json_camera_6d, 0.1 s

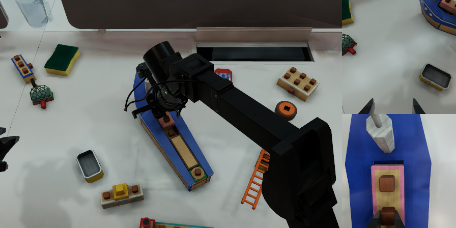R -23 -15 787, -20 21 96, 88 -39 27, 13. L -321 43 617, 39 -18 90, 86 42 -29, 35. Camera 719, 0 -57 -82
{"right": {"position": [-0.023, -0.015, 0.787], "rotation": [-0.427, -0.898, 0.108, 0.881, -0.386, 0.274], "gripper": 0.013}, "left": {"position": [-0.321, 0.043, 0.617], "rotation": [0.329, -0.890, -0.315, 0.861, 0.419, -0.286], "gripper": 0.035}}

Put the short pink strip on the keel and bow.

{"right": {"position": [-0.019, 0.004, 0.800], "rotation": [-0.438, -0.883, 0.167, 0.881, -0.384, 0.277], "gripper": 0.000}, "left": {"position": [-0.321, 0.043, 0.617], "rotation": [0.329, -0.890, -0.315, 0.861, 0.420, -0.287], "gripper": 0.036}}
